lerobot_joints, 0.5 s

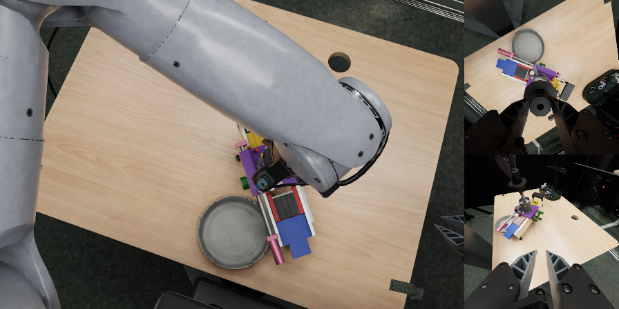R joints -16 1 -29 -104 48 -13 34, 302 -250 202, 31 70 -64, 92 -40 1, 14. L joints -17 -78 33 -113 13 -20 -62, 313 12 248, 14 11 -98, 48 86 17, 32. Camera 93 23 937, 27 9 -96, 33 -95 0
{"right_j1.pos": -15.6, "right_j2.pos": 0.8, "right_j3.pos": -29.5, "right_j4.pos": -103.6, "right_j5.pos": 47.9, "right_j6.pos": -12.6, "right_j7.pos": 33.6, "right_grip.pos": 18, "left_j1.pos": -17.0, "left_j2.pos": -77.5, "left_j3.pos": 33.0, "left_j4.pos": -112.6, "left_j5.pos": 12.9, "left_j6.pos": -20.1, "left_j7.pos": -62.5, "left_grip.pos": 41}

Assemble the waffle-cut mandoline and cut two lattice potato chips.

{"right_j1.pos": -15.6, "right_j2.pos": 0.8, "right_j3.pos": -29.5, "right_j4.pos": -103.6, "right_j5.pos": 47.9, "right_j6.pos": -12.6, "right_j7.pos": 33.6, "right_grip.pos": 18, "left_j1.pos": -13.4, "left_j2.pos": -78.2, "left_j3.pos": 35.3, "left_j4.pos": -110.4, "left_j5.pos": 16.9, "left_j6.pos": -19.1, "left_j7.pos": -60.7, "left_grip.pos": 0}
